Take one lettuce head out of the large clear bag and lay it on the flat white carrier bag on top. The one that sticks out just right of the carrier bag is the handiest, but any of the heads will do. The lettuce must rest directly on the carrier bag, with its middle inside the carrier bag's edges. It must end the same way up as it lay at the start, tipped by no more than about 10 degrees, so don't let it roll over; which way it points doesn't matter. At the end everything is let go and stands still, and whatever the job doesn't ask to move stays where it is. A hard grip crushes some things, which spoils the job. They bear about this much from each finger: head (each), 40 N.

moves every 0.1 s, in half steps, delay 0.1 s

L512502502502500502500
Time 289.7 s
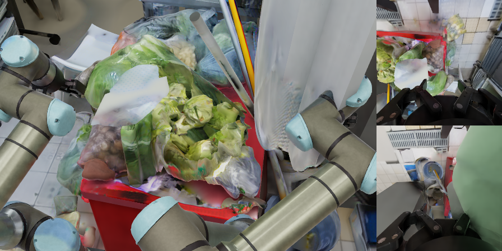C548 R593721444510588547402500520088 L410722478508588548401499517088

L526506502
L552512504505500507500
L568516506507500509500
L596522508510500514500
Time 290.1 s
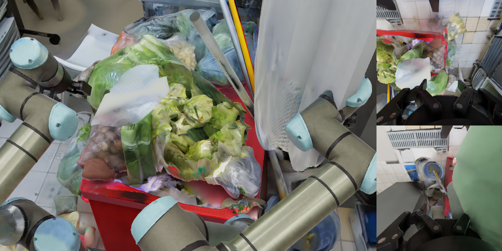C548 R593721444510588547402500520088 L416723478505587549402496517088

L608524510510500516500
L620528510511500518500
L620528510511500518500
L622530510511500518500
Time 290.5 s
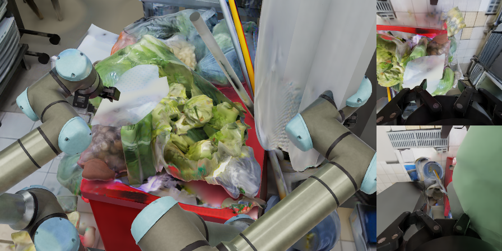C548 R593721444510588547402500520088 L435727480497584555402486516088

L622528510511500518500
L622528510511500518500
L620528510511500518500
L620532512513500520500
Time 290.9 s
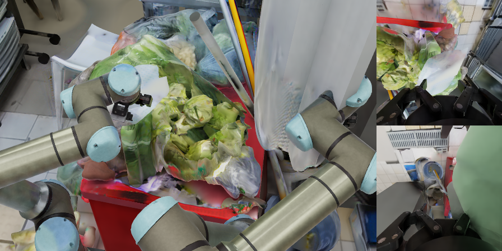C548 R593721444510588547402500520088 L457732482488579561405474515088

L618534512513500520500
L618538510511500518500
L616540509510500514500
L618544510510500514500
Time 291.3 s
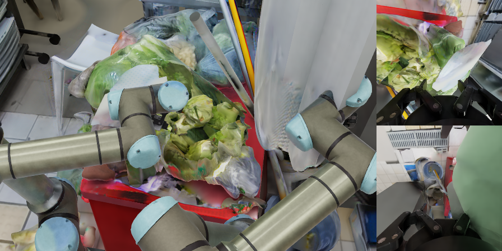C548 R593721444510588547402500520088 L478739484479572566409462513088

L616544509510500514500
L616546509510500516500
L614548511510500514500
L602546509508500513500
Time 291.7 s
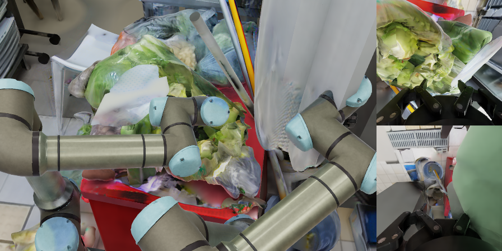C548 R593721444510588547402500520088 L499747485473565571412453510088

L586540507506500511500
L562530505505500509500
L548524505505500507500
L528514502
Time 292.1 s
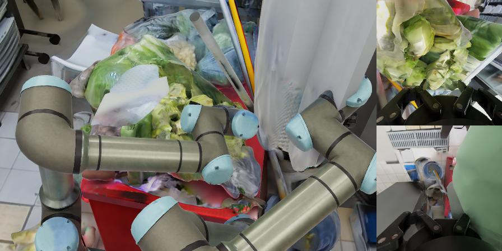C548 R593721444510588547402500520088 L513754487469561573416447508088

L520508501
L508504501
L504502501
hold
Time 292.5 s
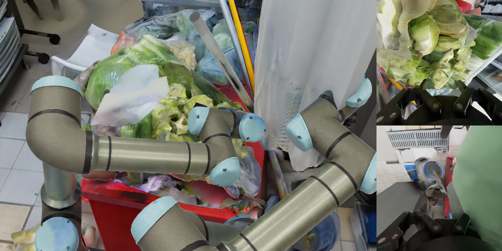C548 R593721444510588547402500520088 L517755487468560574416446507088

hold
L497508510
L493516519
L484530538
L481538548
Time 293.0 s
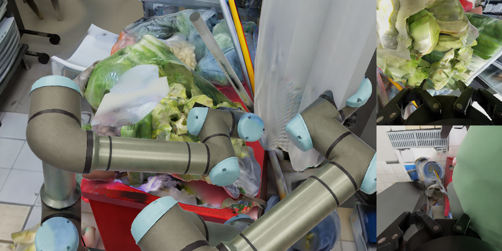C548 R593721444510588547402500520088 L516757489468560574416446507088

L476542553
L478540549
L479536543
L484532538
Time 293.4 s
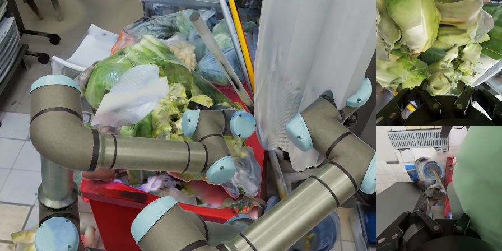C548 R593721444510588547402500520088 L512764498468560574416446507088

L488524528
L491520523
L494512515
L494510513
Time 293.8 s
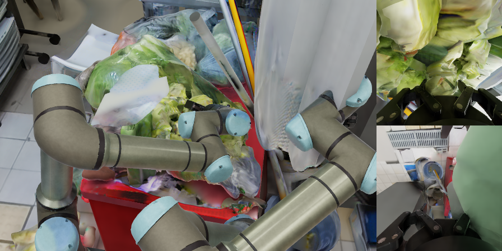C548 R593721444510588547402500520088 L510768503468560574416446507088

L497506506
L497504504
hold
hold
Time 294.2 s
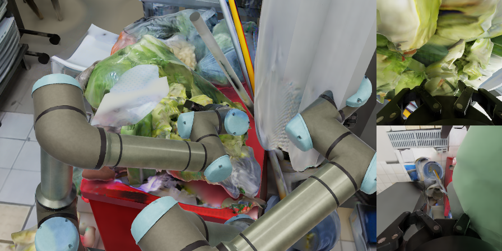C548 R593721444510588547402500520088 L510769504468560574416446507088

L500502500502500502460
L500502500502500502460
L500500500500500500460
L500500500500500500460
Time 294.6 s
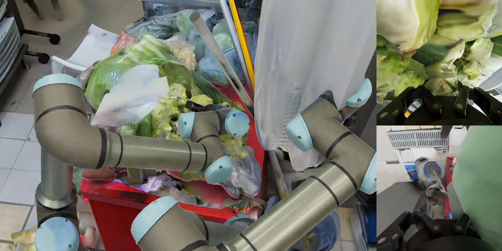C548 R593721444510588547402500520088 L509769504467559574417445507076

L500500500500498500460
L500500500500498500460
hold
hold
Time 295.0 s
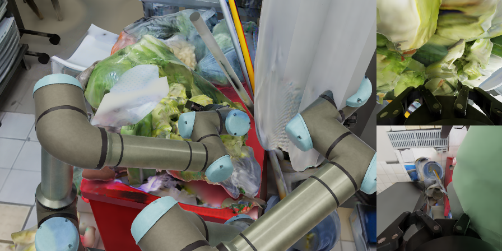C548 R593721444510588547402500520088 L509769504467559574417445506076

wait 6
L499494496
L499486494500502500490
L500470488
L500456486500506500490
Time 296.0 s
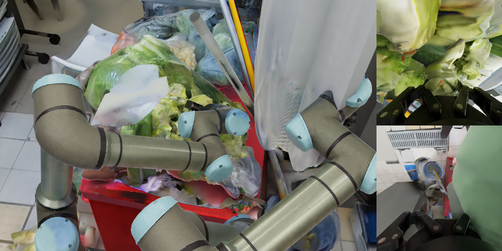C548 R593721444510588547402500520088 L509768503467559574416445507076

L501438480500506500490
L499428478500508500490
L500412472502508500490
L500404470502510498490
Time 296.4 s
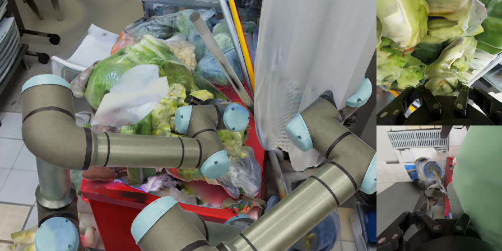C548 R593721444510588547402500520088 L509757500470559575417445511076

L501396468502512498490
L499396467500512500490
L488398470500512500490
L478400474500512500490
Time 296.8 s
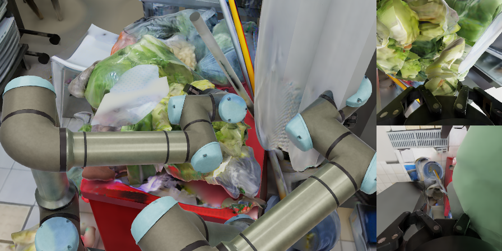C548 R593721444510588547402500520088 L509740494476559577418445516076

L449416488500510498490
L429430500502508500490
L407460514
L402478522
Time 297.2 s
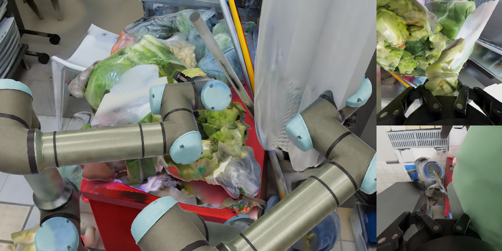C548 R593721444510588547402500520088 L500726492481559578419445521076

L399494529500502500490
L398496531
L398500531
L399500529500502500490
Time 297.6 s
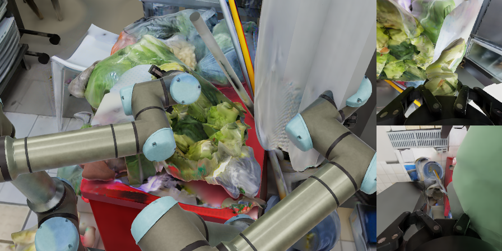C548 R593721444510588547402500520088 L482724497482559579419445523076

L407506528
L413508525500504500490
L432520520
L445526516
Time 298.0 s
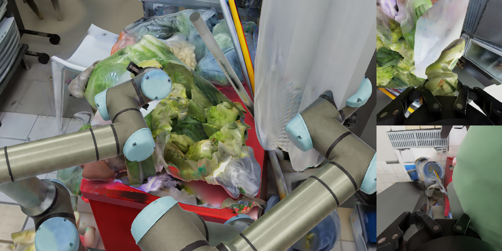C548 R593721444510588547402500520088 L466726502483559579420445524076

L468530509
L479528505
L492520501
L496514501
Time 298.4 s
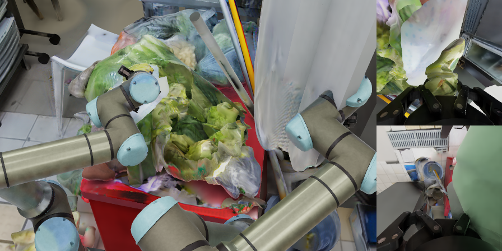C548 R593721444510588547402500520088 L460731503484559579420445524076

L498506502
L498502502
L498500500
hold
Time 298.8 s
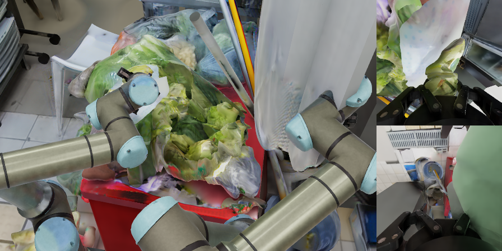C548 R593721444510588547402500520088 L460733504484559579420445524076

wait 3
L500500500
L500502500
L500504500
L500506500
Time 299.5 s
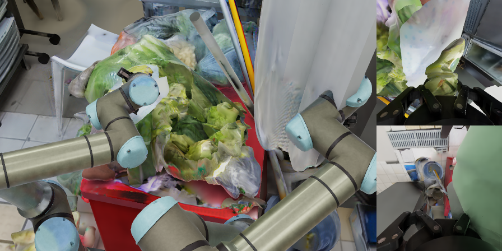C548 R593721444510588547402500520088 L460733504483559579420445524076

L500506500
L500506500
L500508500
L500508500
